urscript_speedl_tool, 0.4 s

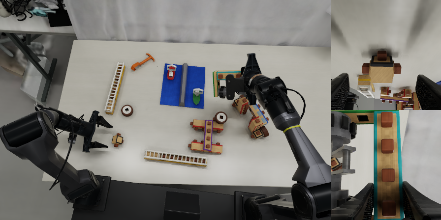R 286 673 420, 6 74 67, -14 -66 74, 31. L -222 893 267, 69 72 -8, 12 -1 99, 78. Camera 950, 2 92 39, 100 -2 0

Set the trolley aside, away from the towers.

speedl(in_tool([-0.048, 0.020, 0.012, -0.03, 0.03, 0.43]), a=5) # right
rq_move(255) # right
speedl(in_tool([-0.001, 0.000, 0.000, -0.01, -0.01, 0.00]), a=5) # left
rq_move(55) # left
